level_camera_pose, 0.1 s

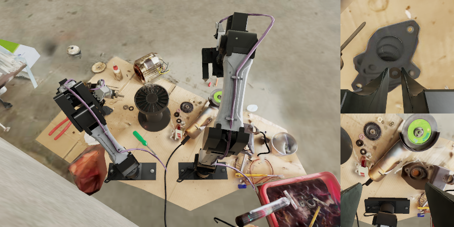R 168 587 463, -2 89 46, 100 1 2, 87. L -368 884 477, 33 90 29, 72 -4 -69, 16. Camera 906, -1 88 47, 100 1 0
R542647366498589546600501502087 L408721369533590529572496431016

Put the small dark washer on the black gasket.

L407720371535588533571498429034
